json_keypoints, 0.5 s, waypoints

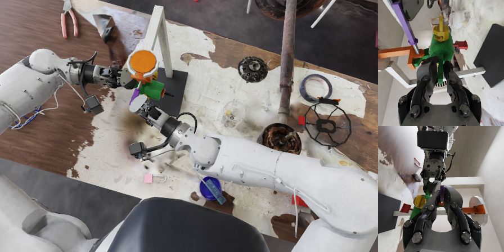R 387 213 266, 35 94 2, 0 -2 100, 6. L 466 256 224, 14 -97 -17, 1 18 -98, 9. Camera 203 4 833, 27 7 -96, 26 -97 0
{"right": {"points": [345.1, 100.3, 263.5, 386.8, 213.0, 252.7, 386.9, 212.5, 278.9]}, "left": {"points": [449.4, 372.8, 244.8, 466.6, 258.4, 210.0, 466.2, 253.3, 238.2]}}

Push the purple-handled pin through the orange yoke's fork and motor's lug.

{"right": {"points": [362.1, 99.6, 262.9, 403.8, 212.3, 255.3, 403.9, 211.9, 275.3]}, "left": {"points": [448.7, 372.9, 244.5, 466.1, 257.7, 214.0, 465.9, 254.2, 233.7]}}
